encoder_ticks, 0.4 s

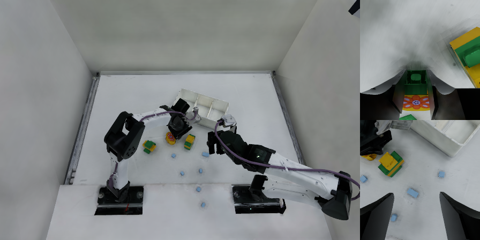R joints 58 50 38 -28 31 28, 198 -122 165, 78 30 -55, 31 -95 -7, 69. L joints -40 113 74 -33 7 21, 304 45 19, 17 -30 -94, -87 -48 0, 31. Camera -179 38 963, 52 0 -86, -1 -100 0
2712,2613,2481,1731,2400,2365,69,1598,3333,2893,1677,2124,2284,31

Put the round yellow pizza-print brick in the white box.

2940,2806,2578,1776,2672,2028,68,1598,3331,2903,1645,2125,2280,0
